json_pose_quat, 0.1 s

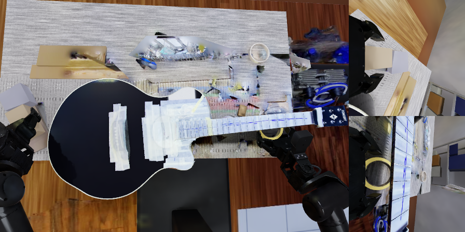R 362 -246 11, 76 11 -64, 14 -99 0, 107. L 386 615 75, 58 34 -74, 50 -86 0, 93. Camera 292 194 869, 13 -9 -99, 0 -100 9
{"right": {"position": [0.362, -0.246, 0.011], "rotation": [0.032, -0.902, -0.064, -0.426], "gripper": 0.107}, "left": {"position": [0.386, 0.615, 0.075], "rotation": [0.093, -0.901, -0.243, -0.347], "gripper": 0.093}}

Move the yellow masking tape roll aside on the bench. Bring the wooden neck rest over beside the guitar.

{"right": {"position": [0.376, -0.244, 0.007], "rotation": [0.032, -0.902, -0.065, -0.426]}, "left": {"position": [0.396, 0.618, 0.062], "rotation": [0.092, -0.902, -0.241, -0.346], "gripper": 0.092}}
